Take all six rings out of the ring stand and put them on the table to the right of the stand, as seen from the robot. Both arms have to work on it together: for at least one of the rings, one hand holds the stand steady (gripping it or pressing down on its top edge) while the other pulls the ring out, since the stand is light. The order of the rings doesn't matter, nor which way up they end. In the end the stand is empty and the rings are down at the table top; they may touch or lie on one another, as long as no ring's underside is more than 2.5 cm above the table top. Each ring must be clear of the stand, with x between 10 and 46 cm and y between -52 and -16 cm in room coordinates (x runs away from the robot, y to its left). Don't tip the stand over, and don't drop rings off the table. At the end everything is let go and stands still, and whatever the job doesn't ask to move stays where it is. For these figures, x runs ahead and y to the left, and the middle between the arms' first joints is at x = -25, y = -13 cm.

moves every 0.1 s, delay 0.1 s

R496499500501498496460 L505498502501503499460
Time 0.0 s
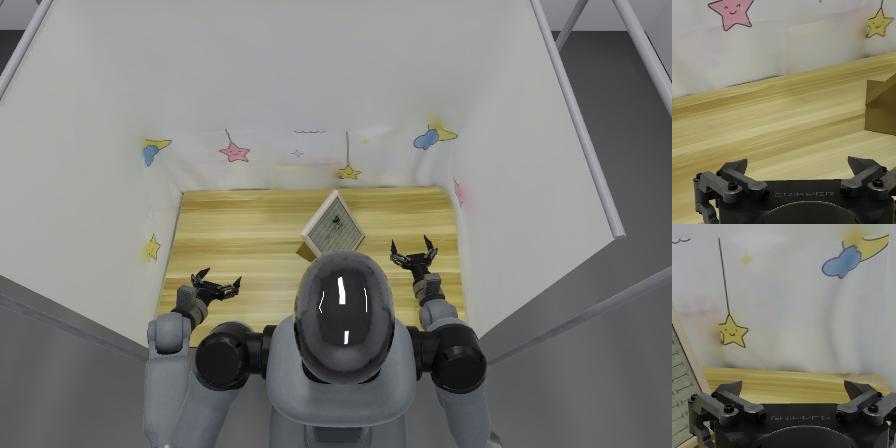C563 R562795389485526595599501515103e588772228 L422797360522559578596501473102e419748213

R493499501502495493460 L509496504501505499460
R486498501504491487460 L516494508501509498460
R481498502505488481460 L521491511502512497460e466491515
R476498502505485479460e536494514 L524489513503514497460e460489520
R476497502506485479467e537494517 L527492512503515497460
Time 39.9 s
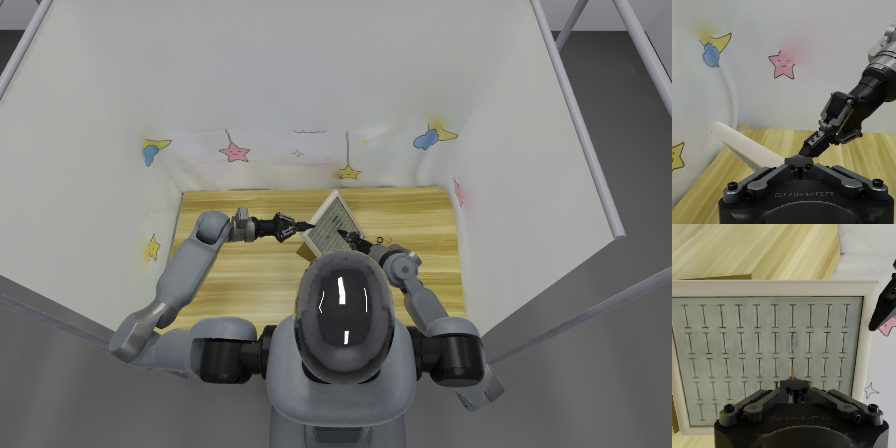C563 R508801394444549566457414527001e597787272 L491782391594529520520501402000e385760293

R504502498 L498509498
L498509498
L498509498
L498508498
L498508498
L498508498
L498508498
L498508498
R512507496498502500500 L499508498
R523513492497504501500 L499509498
R537521488496508501500 L498509498
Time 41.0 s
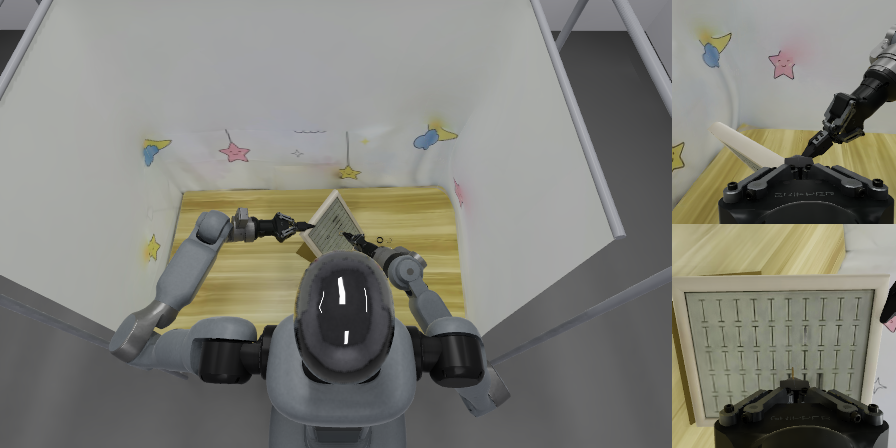C563 R512803392445551566457415529001e600785268 L491782391594529520520501402000e385760293

R545527485495510502500 L498508497
R546534485494509502500 L498508498
R546539487494509501500 L498508498
R544544490494509501500 L498508498
R541546491494509501500 L499508498
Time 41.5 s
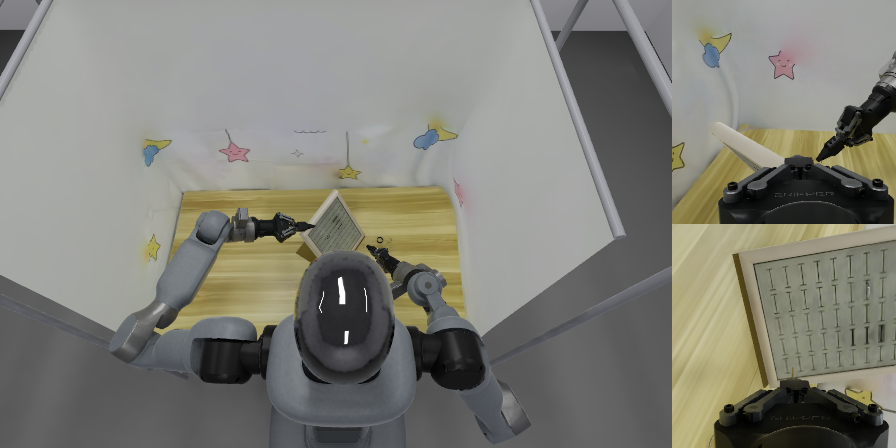C563 R533817387453554570465416542001e605779254 L491782391594529520520501402000e385760293

R534539493495508501500 L499508498
R527531494496506501500 L498508498
R515520498498503500500 L498508498
R506514499 L498508498
R501506500500500500514 L498508498
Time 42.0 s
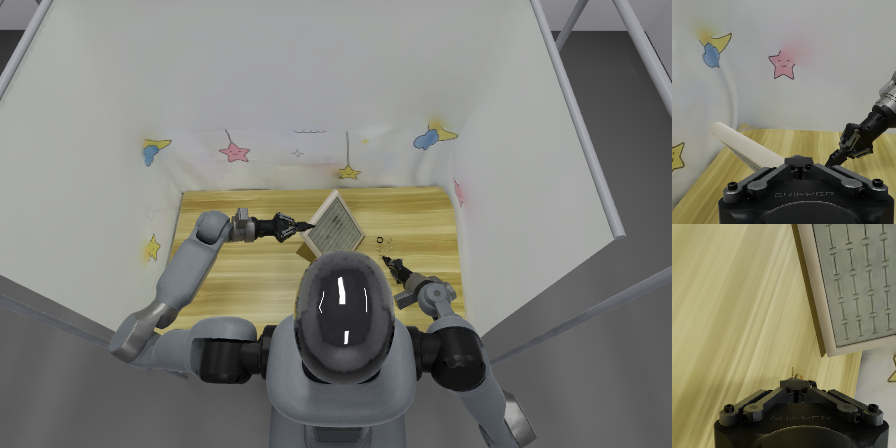C563 R546832384459558570470419550001e606776248 L491782391594529520520501402000e385760293

R500502500500500501513 L499508498
R499500501500500500510 L499508498
L498508498
L498508498
L498508498
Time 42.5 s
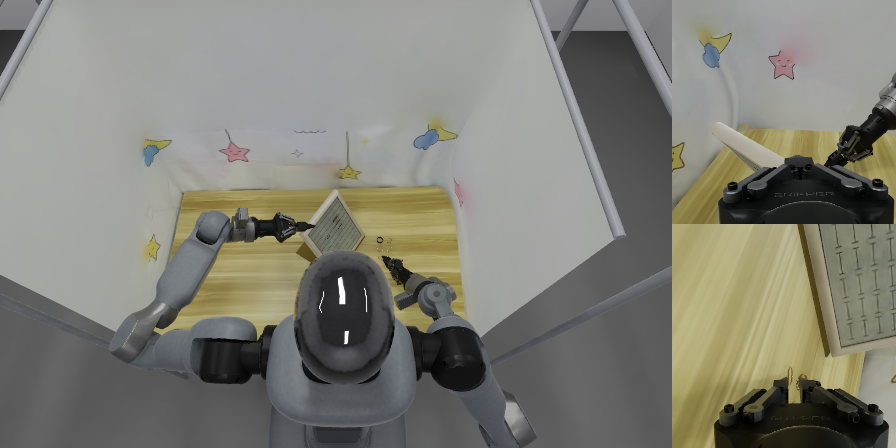C563 R546833384459559570470419550012e606776247 L491782391594529520520501402000e385760293

L498508498
R504493492 L499508498
R508485483 L499508498
R493476486502497500500 L498508498
R476471493503495499500 L498508498
R460466500504493499500 L498507498
R452462504505491499500 L498507498
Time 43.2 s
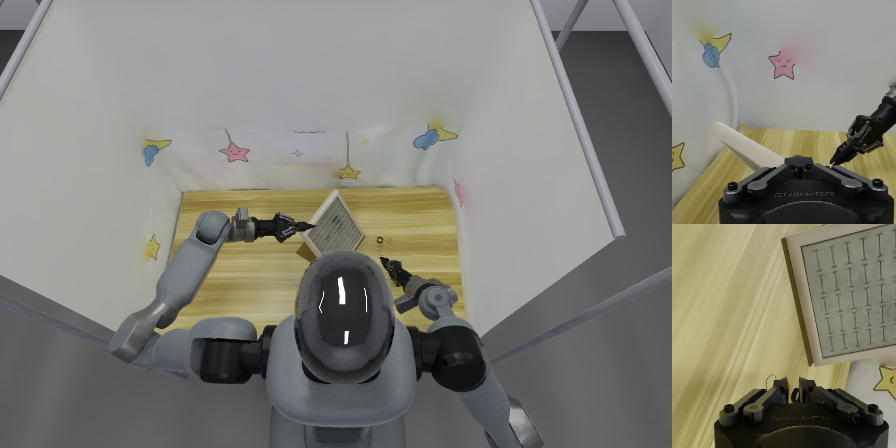C563 R541824380457557570467418547012e607773245 L491782391594529520520501402000e385760293

R449460506506491499500 L498508498
R449461506506491499500 L499508498
R449461505506491499500 L499508498
R450461505506491499500 L498508498
R456468506505492499500 L498508498
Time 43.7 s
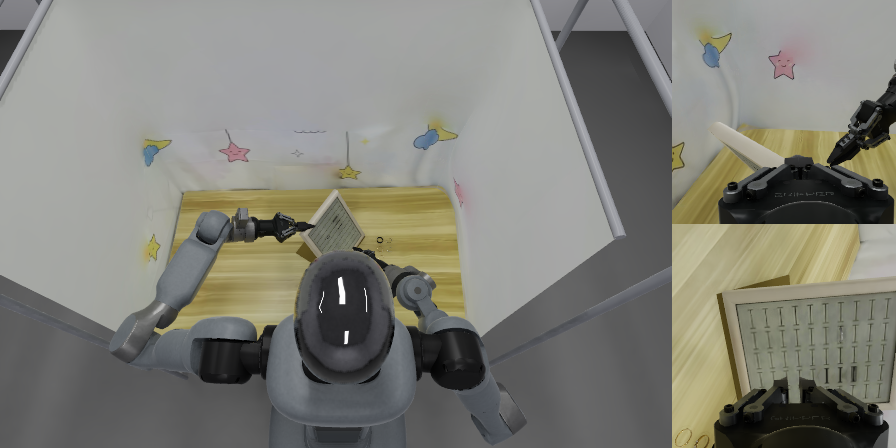C563 R517807381448553567458416534012e603781255 L491782391594529520520501402000e385760293

R462475508504494499500 L498508498
R473491512502497500500 L498507498
R479503515 L498507498
R491507509 L499508498
R496503503 L499508498
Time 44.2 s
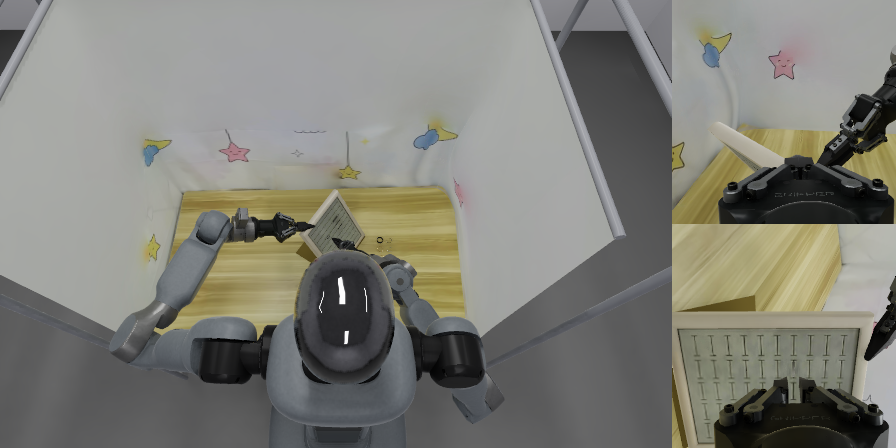C563 R503800386444550566456415528012e595787266 L491782391594529520520501402000e385760293

L498508498
L498508498
L498508498
L498508498
L498508498
L498508498
R496501504 L499508498
R493503508501499499500 L499508498
R493505508 L498508498
R495505507 L498508498
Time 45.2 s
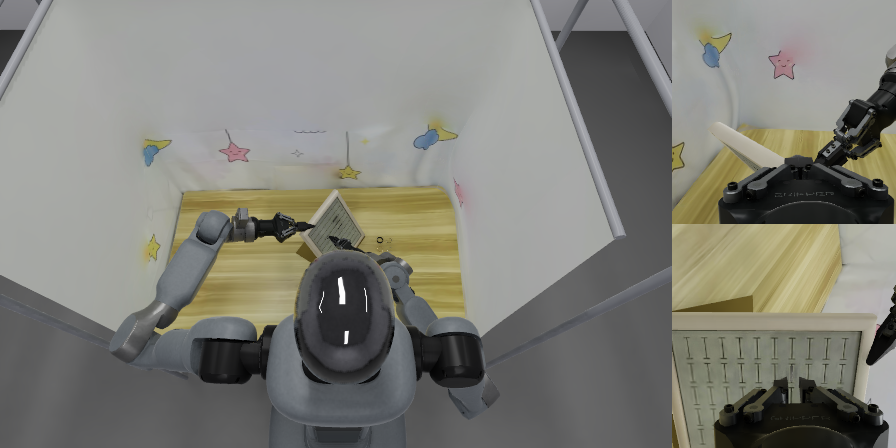C563 R500802388444550566455415526012e593788269 L491782391594529520520501402000e385760293

R496503504 L498508498
R497502503 L498508498
R499501501 L498508498
L498508498
L499508498
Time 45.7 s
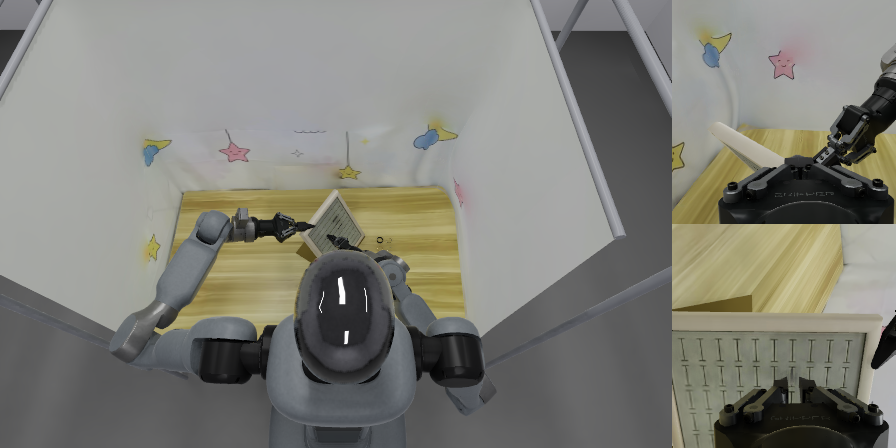C563 R499803390444550566455415526012e592789271 L491782391594529520520501402000e385760293

L499508498
L498508498
L498508498
L498508498
L498508498
R500500500500500500488 L498508498
R500500500500500500488 L498508498
R500500500500500500494 L498508498
L498508498
L499508498
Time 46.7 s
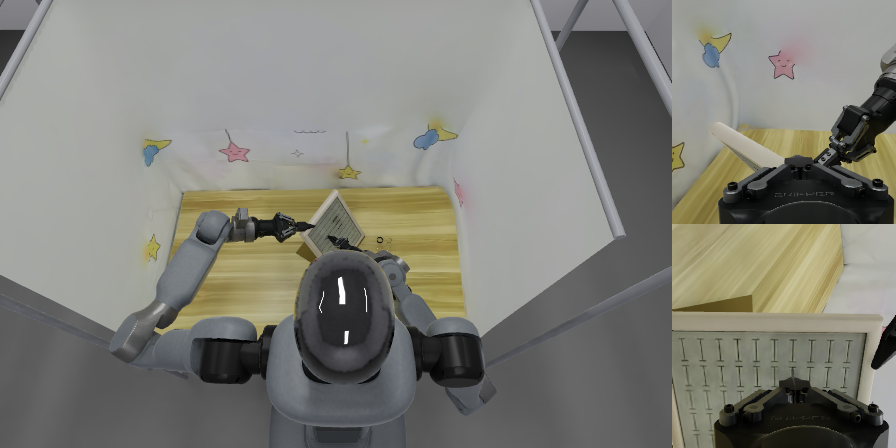C563 R499803390444550566455415527002e592789271 L491782391594529520520501402000e385760293

L499508498
R501499499 L498508498
R503498497 L498508498
R508495494 L498508498
R511492492 L498508498
R515497494 L498508498
R517503495 L498508498
R512505497 L498508498
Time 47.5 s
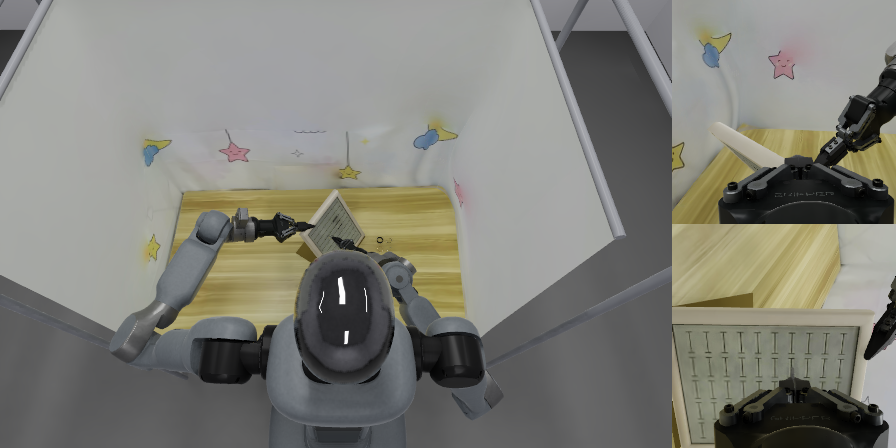C563 R504801387443550566455415526002e596787268 L491782391594529520520501402000e385760293

R504503499 L498508498
L498508498
L498508498
L498508498
L498508498
L498508498
L498509498
L498509498
R512505497498502501499 L498500498
R523510495497504501499 L497491498
R540517494496507501499 L487486496499499501540
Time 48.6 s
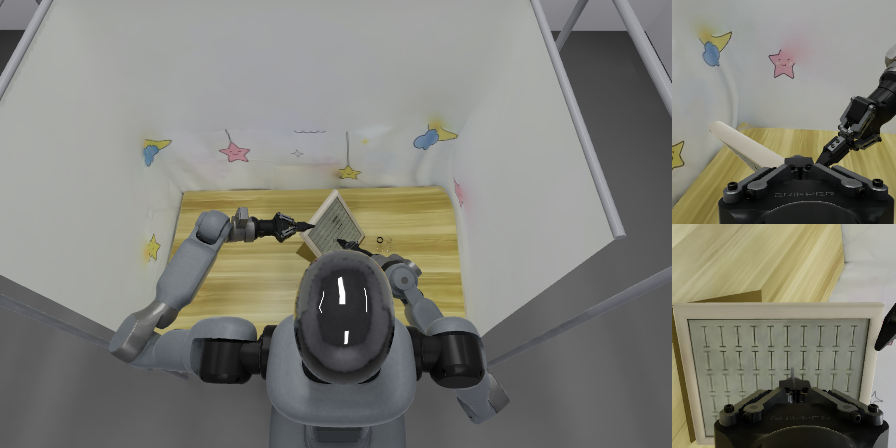C563 R508803386444551566456415528002e598785264 L491782391593530520521500402000e384759293

R547520492496508502499 L480482495500500500540
R553526492495509501499 L475485493500500500540
R552529493495508501499 L473485494500500499523
R551533496495508501499 L474486493500500500511
R550536497495508500499 L474487495
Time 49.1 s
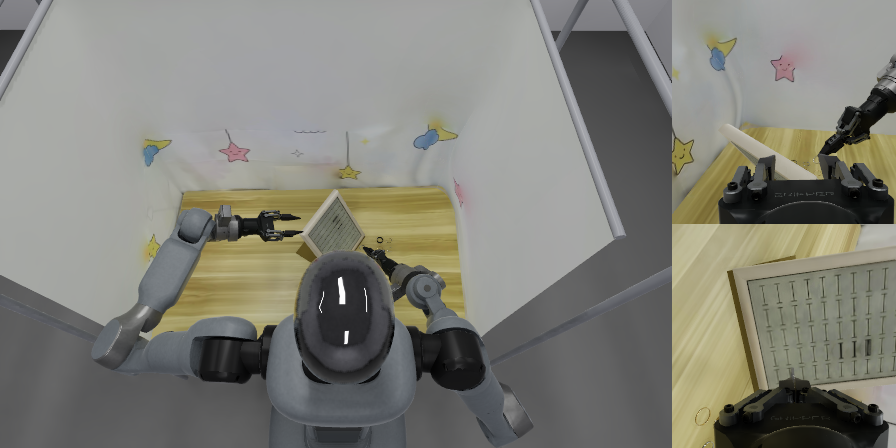C563 R530813384451553569464416540002e606777252 L479775388593530520521500402047e379752288

R548537498496507500499 L486492496
R547537499496507501499 L496498498
R539532499496506501499
R531525499497505500499
R516517500498503500499
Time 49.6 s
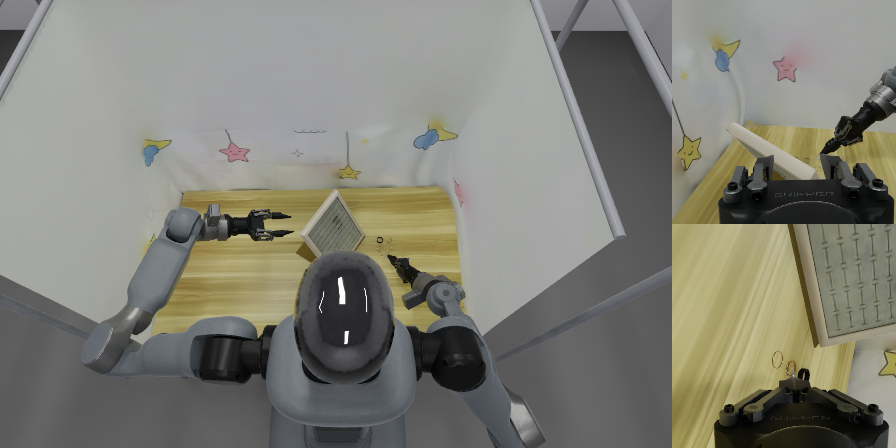C563 R552830384458557571471418549002e609773246 L474772387593531521522500402049e376748286

R506512499
R501505500500500500514
R499502500500500500510
R500500500500500500507
R499500501
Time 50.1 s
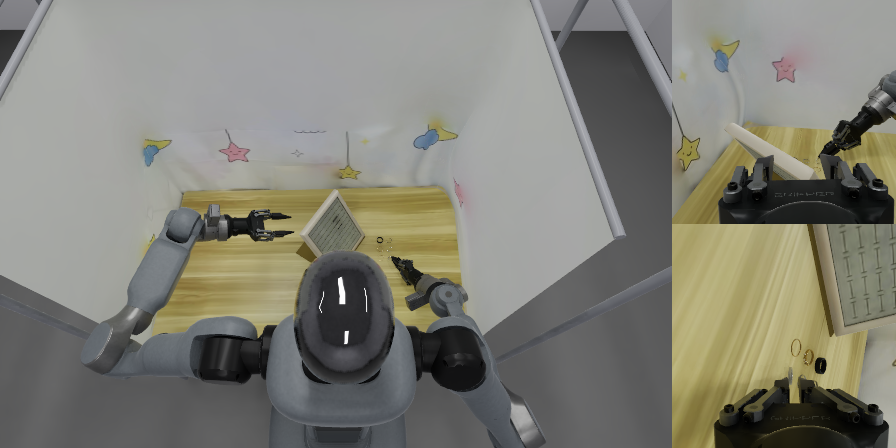C563 R554833384459558570472419551011e609772246 L474772387593531520521500402049e376748286

hold
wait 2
R504493492
R509486483
R509475478500500499539
R505466478500500499539
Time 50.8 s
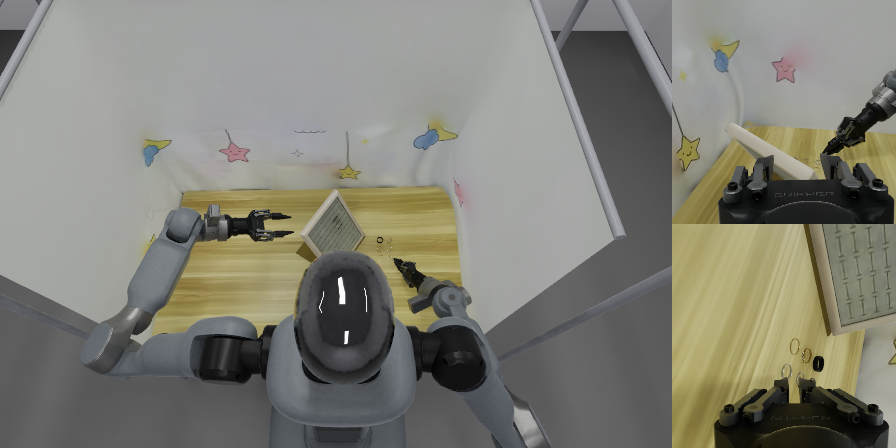C563 R556830380459558570472419551016e611769242 L474772387593531520521500402049e376748286

R501464481500499500529
R500467483501499500511
R501481491
R500494496
hold
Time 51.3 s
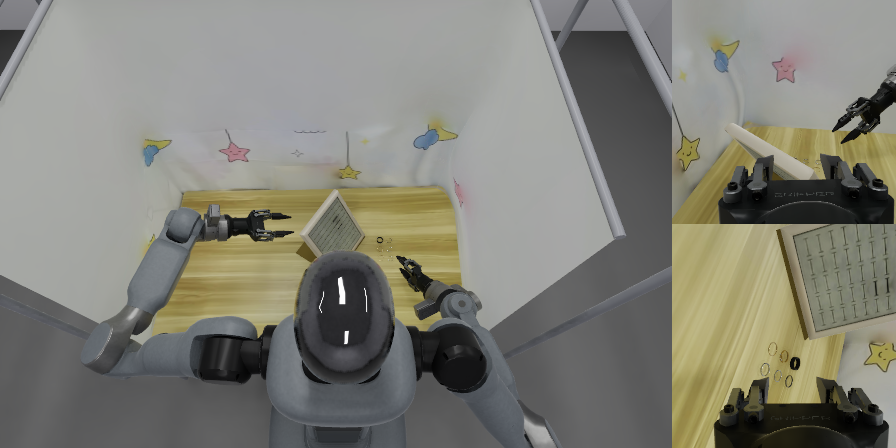C563 R557816373459557571471418550049e614761235 L474772387593531520521500402049e376748286

hold
hold
hold
hold
hold
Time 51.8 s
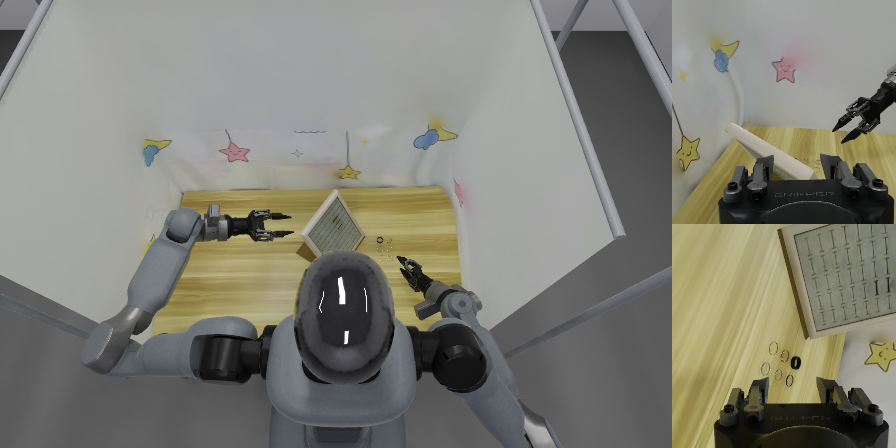C563 R557817373459558571471418550049e614761235 L474772387593531520521500402049e376748286

hold
hold
hold
hold
hold
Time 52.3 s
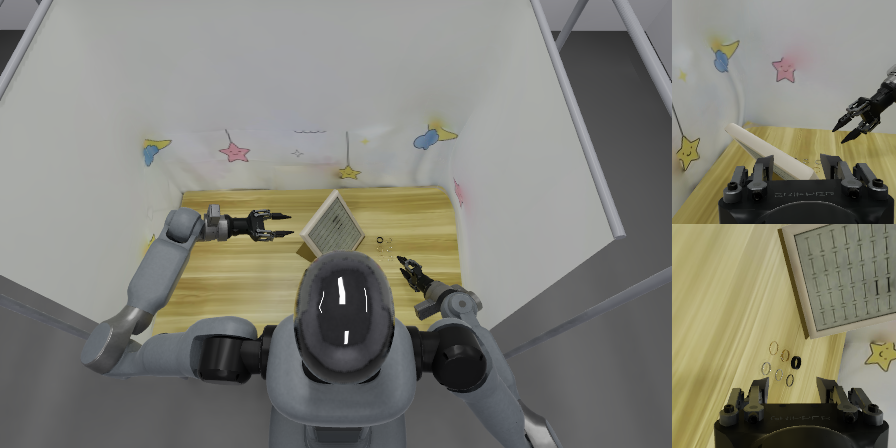C563 R557817372459558571471418550049e614761235 L474772387593531520521500402049e376748286

hold
hold
hold
hold
hold
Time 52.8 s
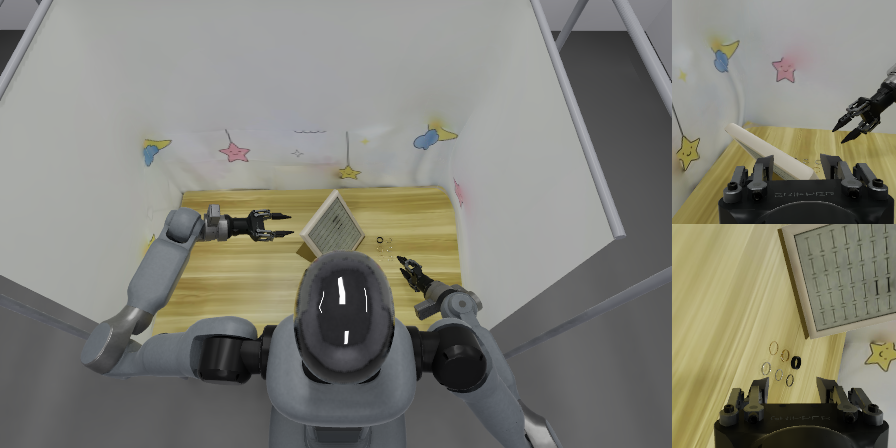C563 R557817372459558571471418550049e614761235 L474772387593531520521500402049e376748286

done
